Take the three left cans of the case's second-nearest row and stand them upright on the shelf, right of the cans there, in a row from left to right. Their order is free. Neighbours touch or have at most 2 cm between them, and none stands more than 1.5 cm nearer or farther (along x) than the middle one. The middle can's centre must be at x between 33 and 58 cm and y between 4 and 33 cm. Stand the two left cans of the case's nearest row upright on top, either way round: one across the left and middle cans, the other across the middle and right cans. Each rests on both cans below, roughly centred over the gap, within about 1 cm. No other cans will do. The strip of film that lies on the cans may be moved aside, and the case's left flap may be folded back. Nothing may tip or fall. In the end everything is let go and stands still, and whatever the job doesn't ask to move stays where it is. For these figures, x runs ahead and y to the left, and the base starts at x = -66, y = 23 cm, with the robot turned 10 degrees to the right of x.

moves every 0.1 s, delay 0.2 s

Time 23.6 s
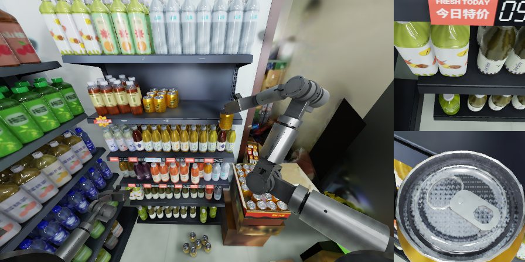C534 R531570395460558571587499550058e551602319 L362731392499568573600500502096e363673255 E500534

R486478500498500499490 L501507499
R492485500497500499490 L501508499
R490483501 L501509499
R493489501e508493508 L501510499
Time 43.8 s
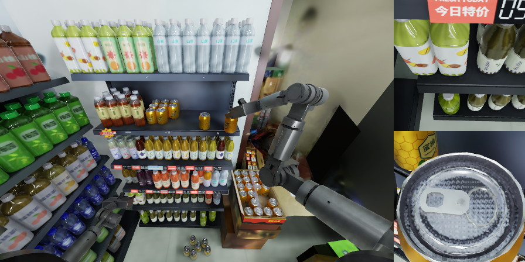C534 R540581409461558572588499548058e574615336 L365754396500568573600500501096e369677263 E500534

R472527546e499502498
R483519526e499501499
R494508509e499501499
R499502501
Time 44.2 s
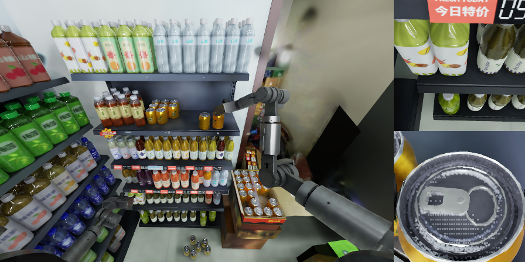C534 R529591428461559571588499548058e573615336 L365754396500568573600500501096e369677263 E500534

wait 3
R500501500
R500502500
R500503500
R500502500
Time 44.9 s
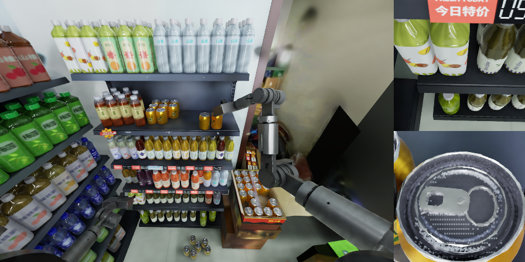C534 R528591428461559571588499548058e573616335 L365754396500568573600500501096e369677263 E500534

R500502500
R500503500
R500503500
R500503500
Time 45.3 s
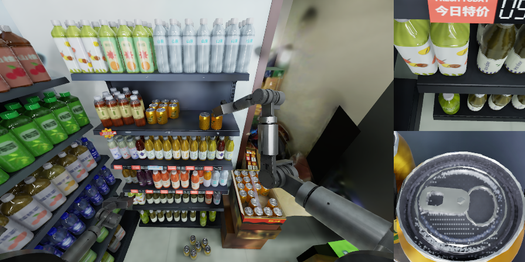C534 R528592428461559571588500548058e573616335 L365754396500568573600500501096e369677263 E500534

R500503500e495502496
R500500500
R500500500
R501500500
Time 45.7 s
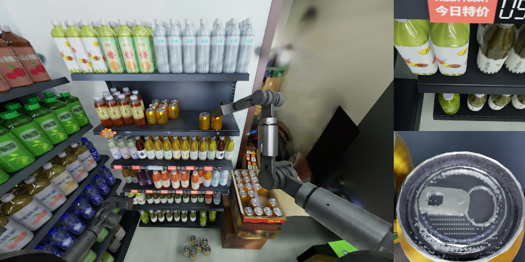C534 R528593428461558571588499548058e572617334 L365754396500568573600500501096e369677263 E500534

hold
hold
R500500500500500500514
hold
R500500500500500500496
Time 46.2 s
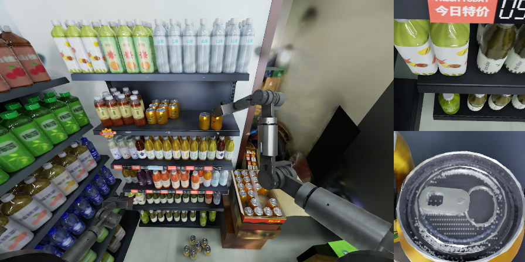C534 R528593428461559571588499548063e572616334 L365754396500568573600500501096e369677263 E500534

R500501500500500500488
hold
hold
hold
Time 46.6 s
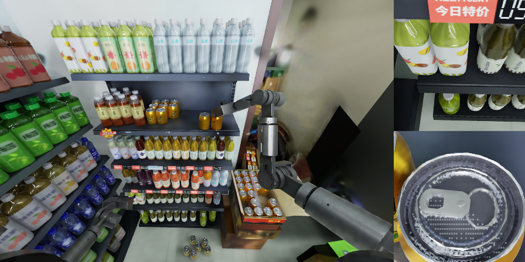C534 R528593428461559571588499548062e572616334 L365754396500568573600500501096e369677263 E500534

hold
R504493493
R508485486
R513475477
R517468469
R510480482
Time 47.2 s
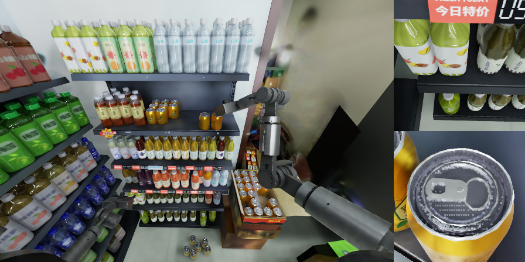C534 R532587422461559571588500548062e572615335 L365754396500568573600500501096e369677263 E500534

R501495498
hold
hold
R503502500e503502501
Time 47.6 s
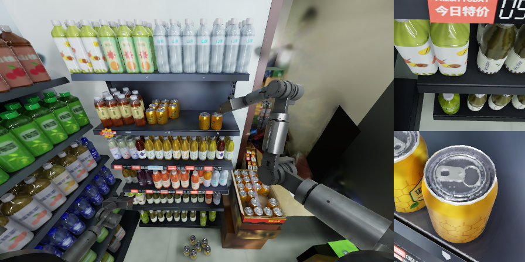C534 R535582417461559571588499548062e573613337 L365754396500568573600500501096e369677263 E500534

R512504501499499502500e511506505
R524506501498499505500e522510509
R535508500498499506500e533515512
R545510497499498506500e544519513
R553511493499497505500e551520513
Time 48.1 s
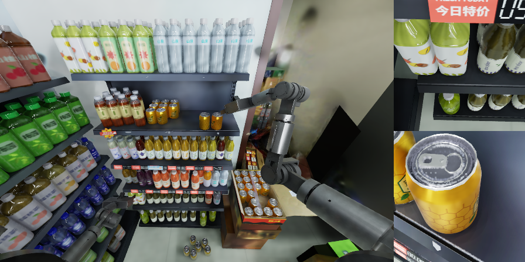C534 R543584417456558569586506550062e581616339 L365754396500568573600500501096e369677263 E500534

R559511487499497504500e558520511
R562511482500497503500e562520507
R561512475501496501500e564520502
R560513468502496499500e565518498
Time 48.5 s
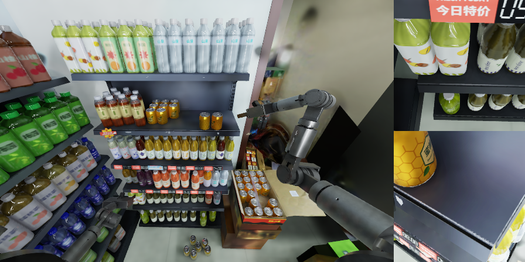C534 R567588410448555565582512556062e605624343 L365754396500568573600500501096e369677263 E500534

R556513465502496496500e563515494
R550514465502496494500e558511491
R542513467502497494500e550508489
R534512470501497494500e542506489
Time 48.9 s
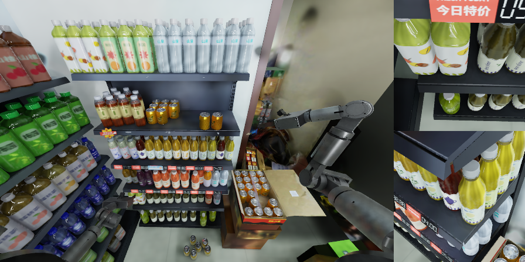C534 R591593395446555563578506562062e630630342 L365754396500568573600500501096e369677263 E500534

R525509478500498495500e531503492
R515506488e518502494
R505502496e506502497
R501501499
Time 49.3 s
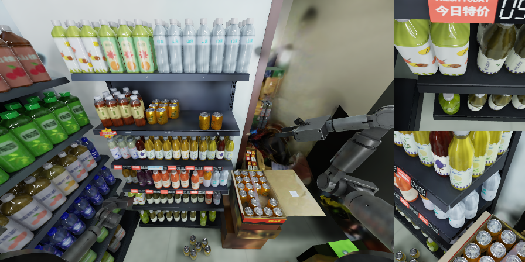C534 R602597385448559562576500565062e644632338 L365754396500568573600500501096e369677263 E500534

hold
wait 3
R498502502e499503498
R492510509499500502500e494511494
R485522517497501505500e486522487
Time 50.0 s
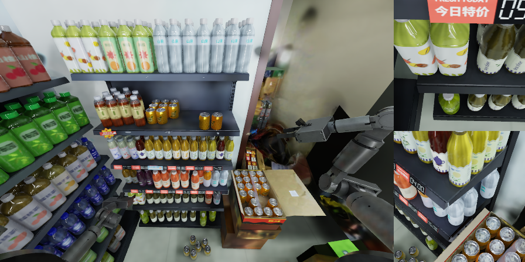C534 R601597385448558562576500564062e644634337 L365754396500568573600500501096e369677263 E500534

R480535523495503506500e480532480
R478550528494505506500e477539472
R478567529492507506500e474545462
R480584525491508504500e472546453
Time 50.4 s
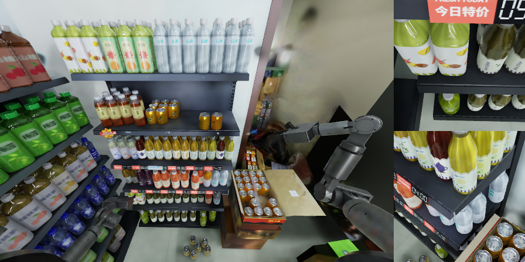C534 R594611396446557562579510560062e637646328 L365754396500568573600500501096e369677263 E500534

R483602518490510502500e471547442
R489615506489510499500e472543435
R494627491488510495500e474538428
R499635474488510492500e476532422
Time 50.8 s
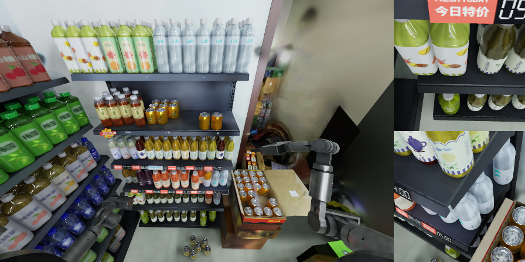C534 R588653405454564561587520545062e625664305 L365754396500568573600500501096e369677263 E500534

R503630458489507490500e478523421
R507624443488505489500e481515423
R508608436489503489500e484508430
R509593433491502489500e487503436
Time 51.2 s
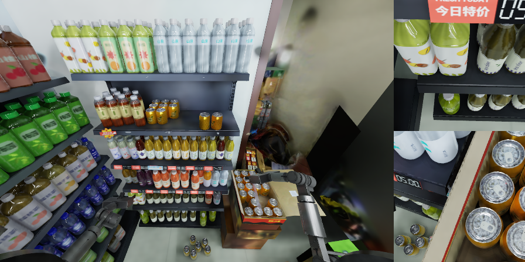C534 R590709390472579555595512530062e616675273 L365754396500568573600500501096e369677263 E500534

R508572440493500491500e490499448
R506552451494499493500e493497462
R503528471496500496500e496498479
R500510489e498499493
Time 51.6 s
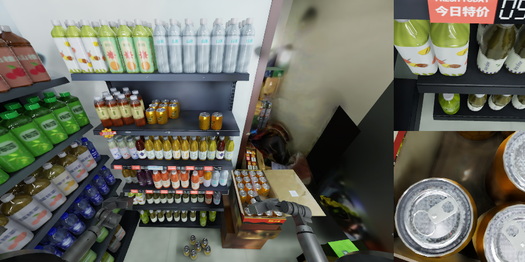C534 R594741366485587546596502528062e611676252 L365754396500568573600500501096e369677263 E500534

R500502498
hold
hold
hold
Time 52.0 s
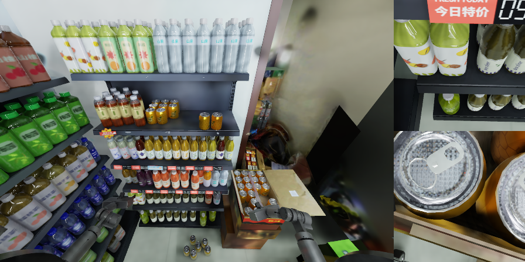C534 R594744363486588545596501528062e610675248 L365754396500568573600500501096e369677263 E500534

R504504498
R507507496
R511505496
R513502498
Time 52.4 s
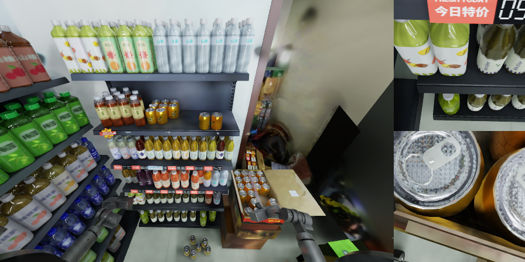C534 R596745362486588545596501528062e612676247 L365754396500568573600500501096e369677263 E500534

R514500500
R515500500
R515500500
R514500500
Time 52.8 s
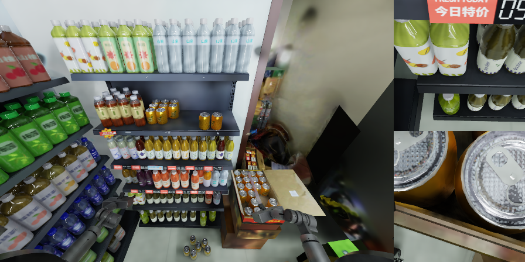C534 R602746361486588545596501528062e615676246 L365754396500568573600500501096e369677263 E500534

R511500500
R511500500
R513500499
R515501499
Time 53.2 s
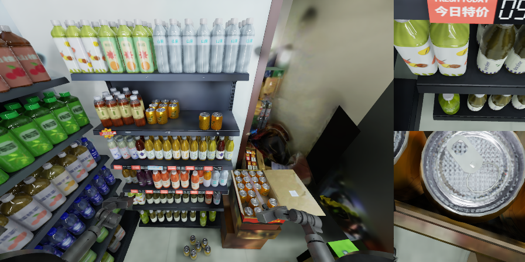C534 R606746361486588545596501528062e619676246 L365754396500568573600500501096e369677263 E500534

R514501500
R513500500
R511500500
R510500500
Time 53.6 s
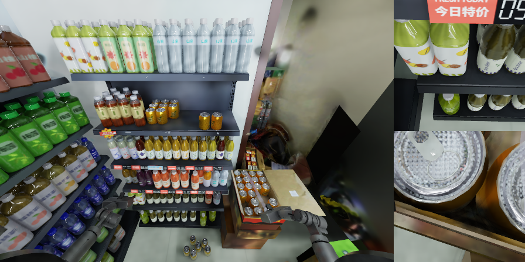C534 R612746361486588545596501528062e622676246 L365754396500568573600500501096e369677263 E500534

R508500499
R500486507
R493471515
R495481512
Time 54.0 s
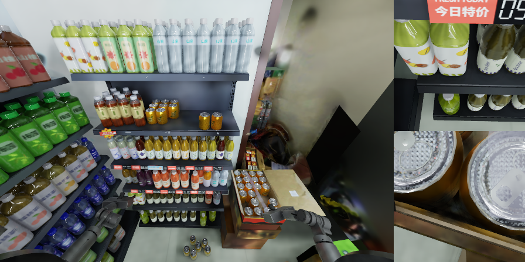C534 R614741363486589544596501528062e624676247 L365754396500568573600500501096e369677263 E500534

R498495504
hold
hold
hold
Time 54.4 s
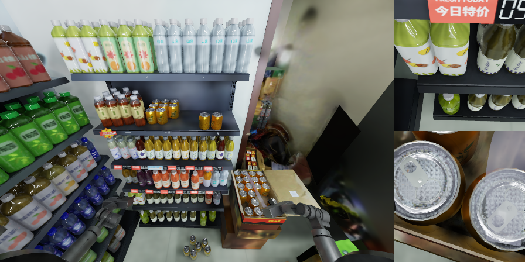C534 R613738365486588545596501528062e623676250 L365754396500568573600500501096e369677263 E500534

hold
R499501501500499500500e501500500
R496503502501496502500e501500501
R492505504502494503500e500500502
R489507507503492504500e499500504
R486508509504490506500e499500506
R486508511505490506500e499500507
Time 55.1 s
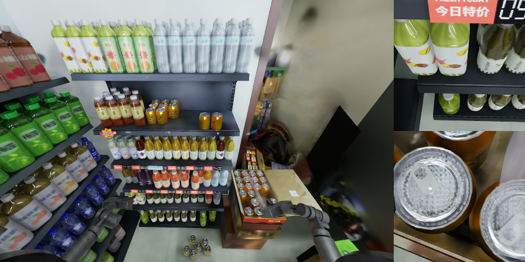C534 R609741367476585546592505539062e623676251 L365754396500568573600500501096e369677263 E500534

R487506513507490506500e499500507
R489505514509491506500e499500507
R492504515509492506500e499500507
R495503515509494506500e499500508
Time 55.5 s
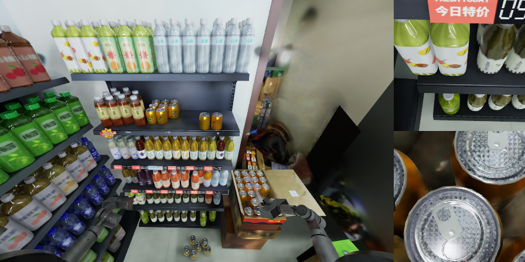C534 R604743372463578551586507551062e623676254 L365754396500568573600500501096e369677263 E500534

R498502516510496505500e499500507
R501502515510497504500e499500506
R503502512508498502500e499500506
R504502510507499502500e499500505
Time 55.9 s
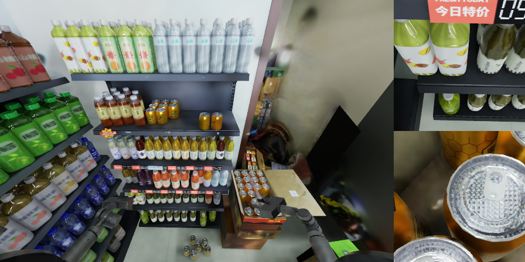C534 R602743379453566558581505559062e622676257 L365754396500568573600500501096e369677263 E500534

R504502508505500501500e500500504
R503501505503500500500e500500502
R501500502e500500501
hold
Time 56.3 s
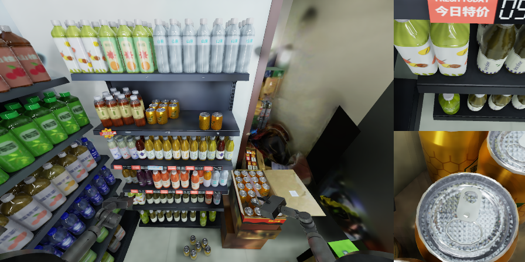C534 R604744382452561563580502560062e622676258 L365754396500568573600500501096e369677263 E500534

hold
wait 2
R500503501
R500505501
R500504501
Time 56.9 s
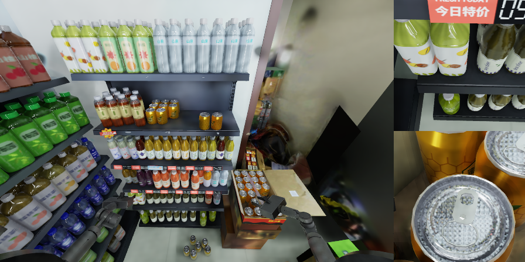C534 R604745382452561563580502560062e622676259 L365754396500568573600500501096e369677263 E500534

R500504501
R500503501
R500503501
R500503501
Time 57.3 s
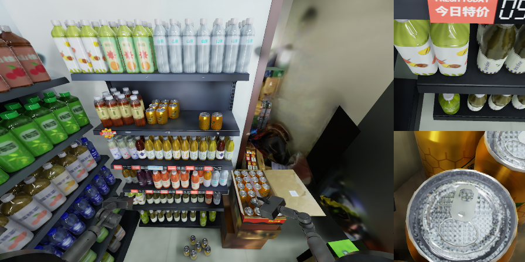C534 R604746383452561563580502560062e622676260 L365754396500568573600500501096e369677263 E500534

R500503500
R500503500
R500502500
R500502500
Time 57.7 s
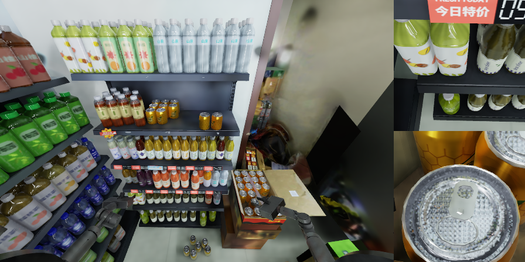C534 R604748383452561563580502560062e622676260 L365754396500568573600500501096e369677263 E500534

R500503500
R500503500
R500502500
R500502500
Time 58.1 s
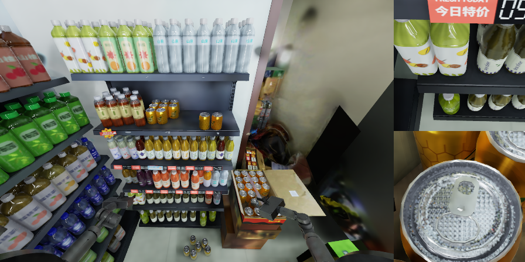C534 R604749383452561563580502560062e622676260 L365754396500568573600500501096e369677263 E500534

R500502500
R500502500
R500503500
hold
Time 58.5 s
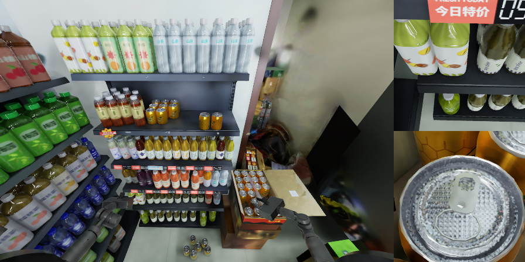C534 R604749383452561563580502560062e622676261 L365754396500568573600500501096e369677263 E500534

hold
hold
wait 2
R500500500500500500460
R500500500500500500460
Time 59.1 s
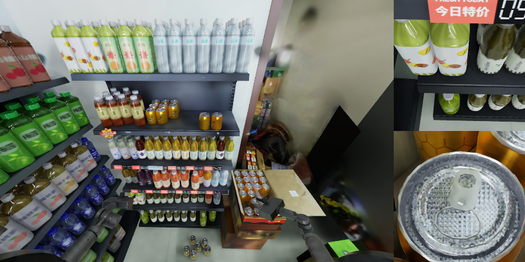C534 R604750383452561563580502560060e621676261 L365754396500568573600500501096e369677263 E500534

R500500500500500500460
R500500500500500500460
R500500500500500500460
R500492500
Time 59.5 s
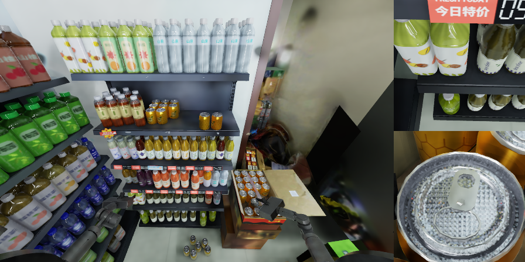C534 R604750383452561563580502560057e622676261 L365754396500568573600500501096e369677263 E500534

R500485500
R500475501
R500466501
R500463501
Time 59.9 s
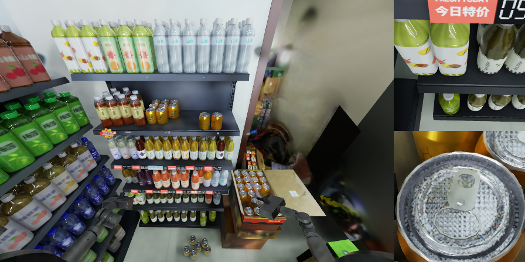C534 R604741383452561563580502560058e622676259 L365754396500568573600500501096e369677263 E500534

R500464502
R500459502
R500456502
R497452503
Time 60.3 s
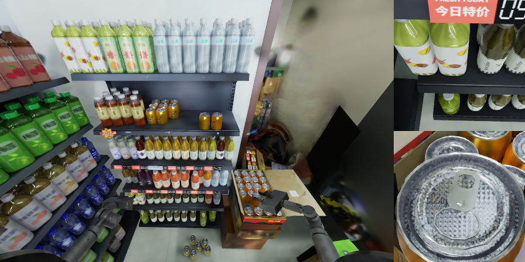C534 R604724384452561563580502560058e623676258 L365754396500568573600500501096e369677263 E500534

R493447504
R488446506
R485447507502499500490
R483447507
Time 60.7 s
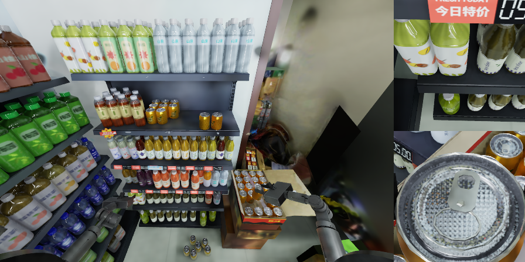C534 R601704385452561563580502560058e623676261 L365754396500568573600500501096e369677263 E500534

R483448507502499500490
R483447507
R483446506
R483447507502501500490
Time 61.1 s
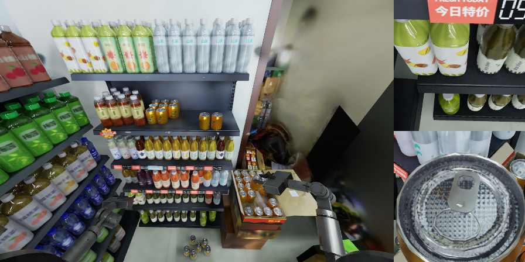C534 R592678388451560563579501561058e620675273 L365754396500568573600500501096e369677263 E500534

R484447507
R484447506501502500490
R484446506
R484445506501502500490e491482547
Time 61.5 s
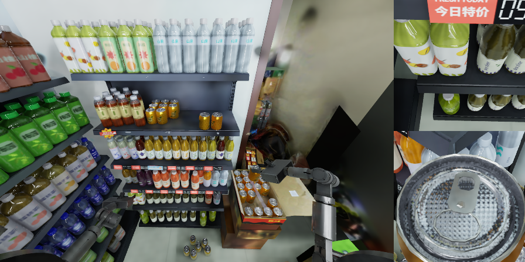C534 R586659390452560565580500559058e616672287 L365754396500568573600500501096e369677263 E500534

R485445506501503501490e491479548
R485444506501503500490
R484445505501503500490
R484443506502503501490
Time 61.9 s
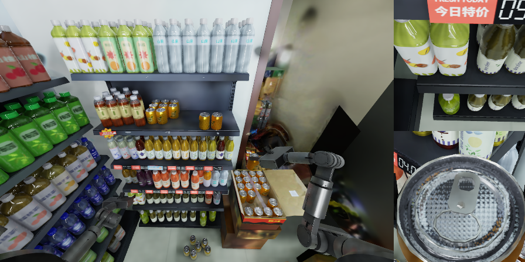C534 R580636392455560566583500556057e610662307 L365754396500568573600500501096e369677263 E500534

R484445506
R484444505501502500490
R484444504501503500490
R484444504501503500490
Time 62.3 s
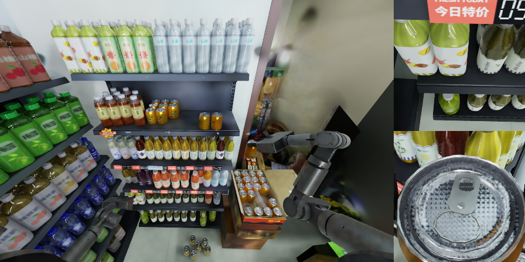C534 R573612394457559568585500553057e602646327 L365754396500568573600500501096e369677263 E500534

R484445505501503500490e485448533
R486451504e487453526
R488455503501502500490
R490467502
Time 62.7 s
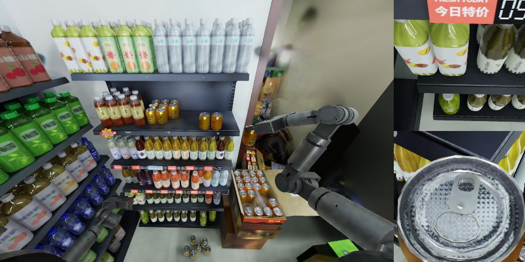C534 R566588396461559571587500549057e594624341 L365754396500568573600500501096e369677263 E500534

R493477502
R497489501
R498497499
hold
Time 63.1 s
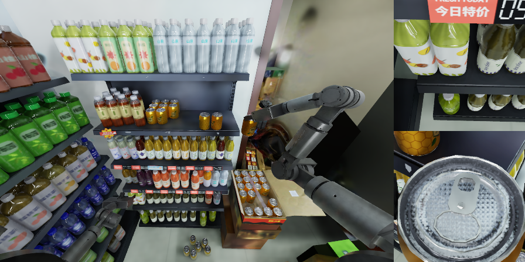C534 R563580396461559571588500548057e590615344 L365754396500568573600500501096e369677263 E500534

hold
R497501508e498501499
R488503527e496503497
R477509546e495506496
R470518556e494508494
